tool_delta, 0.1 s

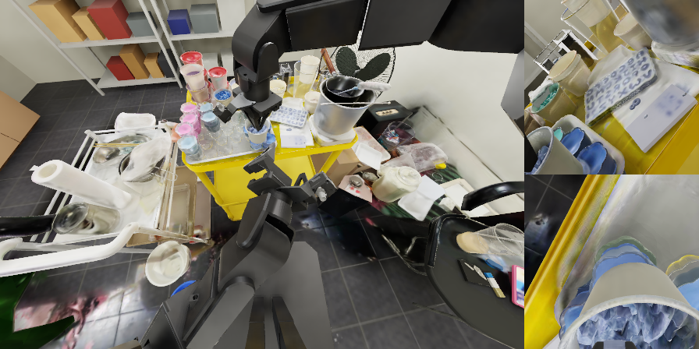R -11 299 315, 1 100 -1, -66 1 75, 8. L 54 277 179, 31 16 94, 71 62 -34, 99. Base. Camera 408, 0 88 48, 100 0 0

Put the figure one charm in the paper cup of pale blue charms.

R501501498499501500515 L500500500 B500500500
